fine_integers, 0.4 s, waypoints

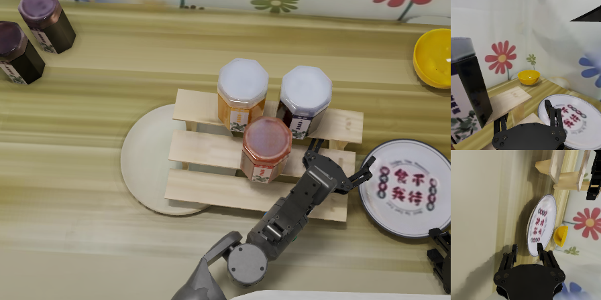R 257 -276 44, 75 24 -62, 59 19 78, 41. L 396 -120 119, 78 -63 -2, -63 -78 0, 72. Camera 119 65 894, 32 2 -95, 5 -100 0
25711,-27645,4419,14398,19718,9561,4120,39629,-12007,11932,18517,-6584,18130,7240

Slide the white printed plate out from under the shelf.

25574,-27691,5427,14408,19722,9536,6121,39587,-11949,11080,18627,-6710,18148,7240
